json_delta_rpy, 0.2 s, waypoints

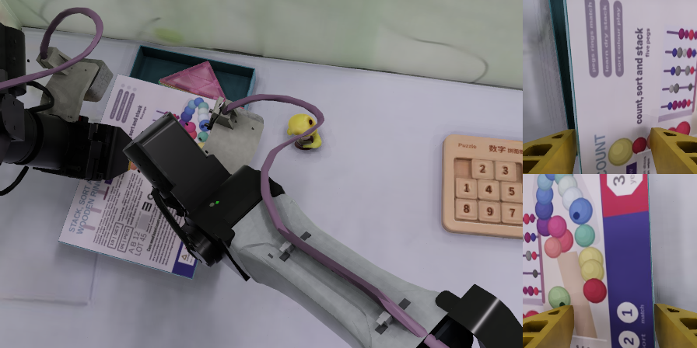R 317 99 82, 48 21 -85, -16 -93 -32, 51. L 337 219 91, 29 -39 -87, -19 -92 34, 48. Camera 56 -2 817, 35 4 -94, 11 -99 0

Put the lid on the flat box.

{"right": {"position": {"x": 29.4, "y": 17.7, "z": 13.9}, "rotation": {"roll": 4.2, "pitch": -1.2, "yaw": 3.5}, "grip": 0.56}, "left": {"position": {"x": 22.2, "y": -14.2, "z": 1.1}, "rotation": {"roll": -2.2, "pitch": 3.5, "yaw": 0.5}}}
